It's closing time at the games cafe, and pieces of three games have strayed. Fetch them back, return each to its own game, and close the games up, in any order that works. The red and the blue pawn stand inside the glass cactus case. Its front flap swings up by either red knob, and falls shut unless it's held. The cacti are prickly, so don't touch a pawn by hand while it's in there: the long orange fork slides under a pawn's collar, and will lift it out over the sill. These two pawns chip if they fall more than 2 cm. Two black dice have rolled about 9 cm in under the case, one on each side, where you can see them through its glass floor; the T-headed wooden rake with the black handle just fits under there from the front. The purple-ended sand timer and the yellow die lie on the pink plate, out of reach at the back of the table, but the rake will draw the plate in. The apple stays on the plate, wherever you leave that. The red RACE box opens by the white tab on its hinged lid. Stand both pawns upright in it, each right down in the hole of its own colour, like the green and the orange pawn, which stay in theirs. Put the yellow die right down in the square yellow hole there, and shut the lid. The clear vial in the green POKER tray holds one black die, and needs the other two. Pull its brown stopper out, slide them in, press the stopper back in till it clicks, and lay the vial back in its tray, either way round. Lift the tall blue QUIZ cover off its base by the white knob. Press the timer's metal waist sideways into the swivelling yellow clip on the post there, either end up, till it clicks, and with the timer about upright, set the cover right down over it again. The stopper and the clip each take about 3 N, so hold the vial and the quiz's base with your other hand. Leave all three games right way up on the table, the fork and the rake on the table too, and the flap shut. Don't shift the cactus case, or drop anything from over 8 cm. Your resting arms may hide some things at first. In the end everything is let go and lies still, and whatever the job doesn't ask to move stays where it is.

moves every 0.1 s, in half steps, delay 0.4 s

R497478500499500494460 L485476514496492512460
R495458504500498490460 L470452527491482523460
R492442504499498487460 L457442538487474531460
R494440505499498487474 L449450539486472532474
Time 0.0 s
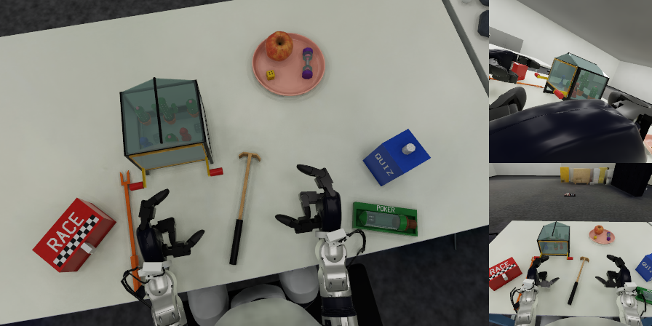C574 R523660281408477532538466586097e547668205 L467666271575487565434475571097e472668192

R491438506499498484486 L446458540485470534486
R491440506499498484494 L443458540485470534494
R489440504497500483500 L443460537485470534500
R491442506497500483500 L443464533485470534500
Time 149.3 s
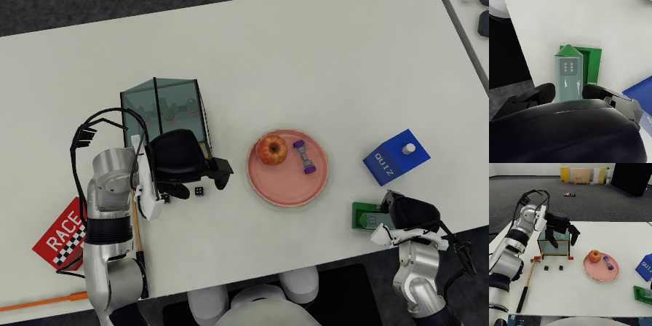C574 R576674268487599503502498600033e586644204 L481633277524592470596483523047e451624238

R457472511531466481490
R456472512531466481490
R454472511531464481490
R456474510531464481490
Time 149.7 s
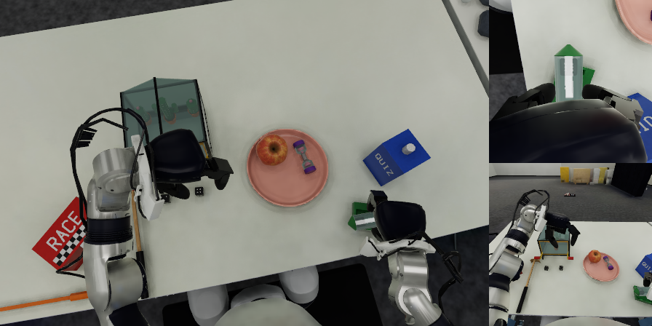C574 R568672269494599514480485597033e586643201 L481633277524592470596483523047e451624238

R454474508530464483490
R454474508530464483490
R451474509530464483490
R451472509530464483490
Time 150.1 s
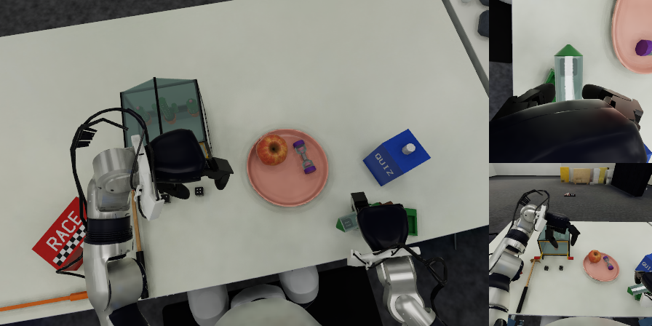C574 R561670269499596526458476588033e586643201 L481633277524592470596483523047e451624238

R450472508531462485490
R451474506531462485490
R450474508531462485490e496510512
R452476507529464484490e497510515
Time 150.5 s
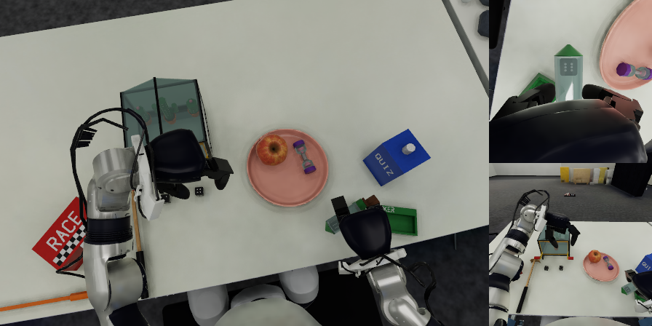C574 R553668269502592538438471573033e586642202 L481633277524592470596483523047e451624238

R452476507528464486490
R452478504528464486490
R452478504528464486490
R452478504526464485490
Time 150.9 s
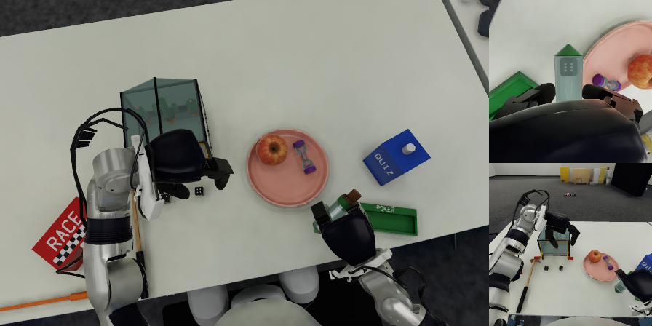C574 R544666269501586551421469553033e586642204 L481633277524592470596483523047e451624238

R452478504526464485490
R452480502525464486490
R452480502524464488490
R452480502526464489490
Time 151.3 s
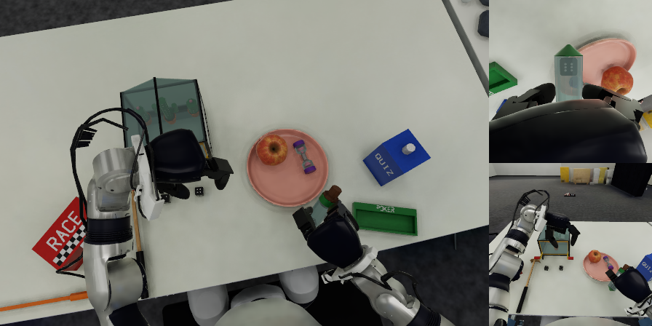C574 R536664270497579561409472531033e586644208 L481633277524592470596483523047e451624238

R452480502527464487490
R450480500524464488490
R450480500524462488490
R450482500524462488490
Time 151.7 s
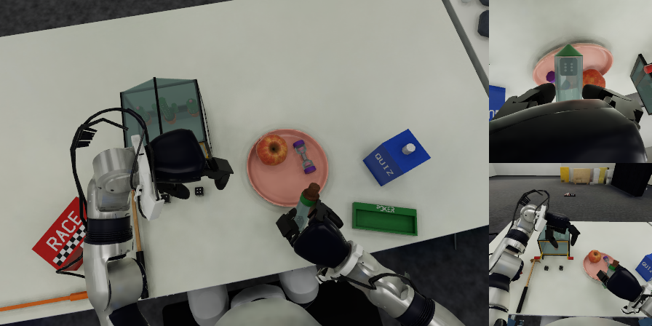C574 R528662270490572569402480507033e585644213 L481633277524592470596483523047e451624238

R454482498523466489490
R458482499519470491490
R466484499516474495490
R477484501511484498490
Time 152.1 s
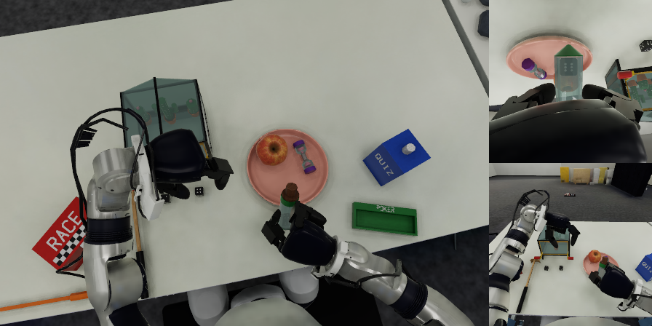C574 R520660270482564575402490484033e584645220 L481633277524592470596483523047e451624238

R482484501510486500490
R480480503510486500490
R478480503512484501490
R477480501512484501490
